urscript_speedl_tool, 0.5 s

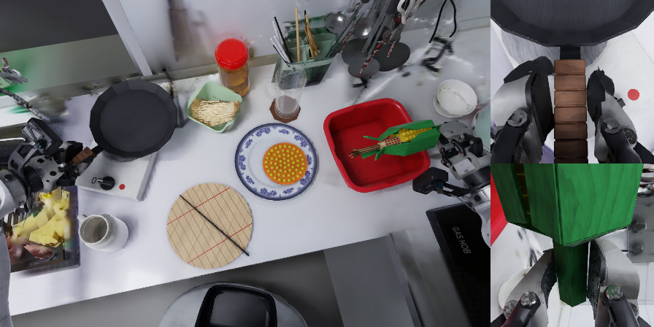R 439 660 309, -39 8 92, 13 -98 14, 24. L -368 698 259, 51 58 64, 75 7 -66, 24. Camera 841, 0 95 33, 100 0 0

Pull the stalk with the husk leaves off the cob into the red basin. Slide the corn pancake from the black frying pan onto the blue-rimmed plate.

speedl(in_tool([0.000, 0.000, 0.000, 0.00, 0.00, 0.00]), a=5) # right
rq_move(255) # right
speedl(in_tool([-0.087, -0.040, 0.021, -0.07, 0.02, -0.09]), a=5) # left
rq_move(255) # left
